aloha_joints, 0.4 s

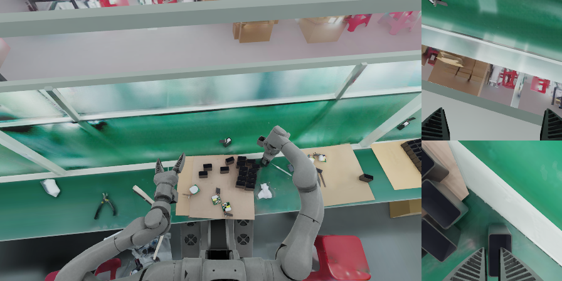R joints 16 -31 -127 -60 63 -58 47, 593 -307 51, 0 -1 -100, 71 -70 1, 15. L joints 137 79 -61 -164 59 -1 -70, 475 230 371, 94 0 -35, -10 95 -28, 119. Camera 39 36 1324, 49 0 -87, 0 -100 0
[2.385, 1.371, -1.062, -2.857, 1.028, -0.019, -1.219, 0.99, 0.284, -0.540, -2.209, -1.042, 1.100, -1.018, 0.816, 0.13]

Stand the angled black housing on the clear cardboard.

[2.385, 1.371, -1.062, -2.857, 1.028, -0.019, -1.219, 0.99, 0.276, -0.531, -2.204, -1.031, 1.106, -1.017, 0.819, 0.00]
